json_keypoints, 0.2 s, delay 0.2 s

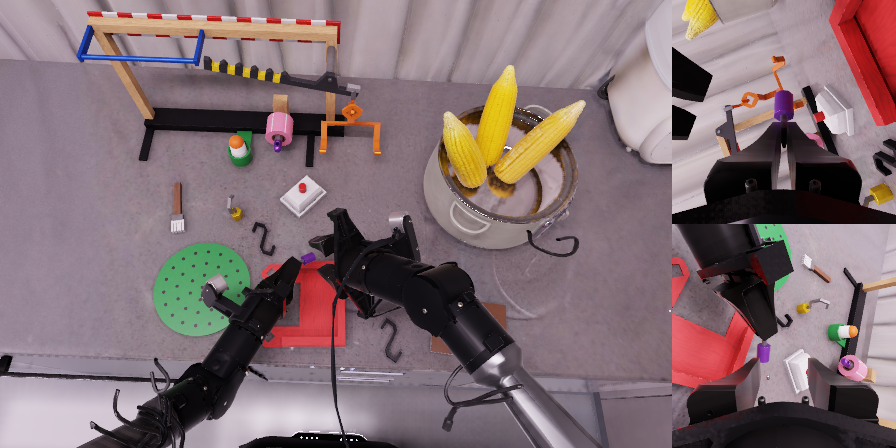R 356 13 161, 42 60 -68, 68 30 67, 42. L 356 64 104, 88 -44 -18, 0 37 -93, 5. Camera 139 0 772, 40 -1 -91, 3 -100 2
{"right": {"points": [306.2, -58.8, 242.7, 335.4, 3.8, 139.8, 377.2, 22.1, 181.4]}, "left": {"points": [250.7, 117.1, 126.1, 355.9, 68.3, 92.9, 355.9, 59.2, 115.8]}}

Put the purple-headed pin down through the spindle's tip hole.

{"right": {"points": [302.4, -60.1, 250.0, 333.8, 3.2, 148.4, 373.9, 21.3, 190.1]}, "left": {"points": [250.3, 119.0, 140.0, 359.7, 72.1, 122.0, 358.2, 65.7, 140.9]}}
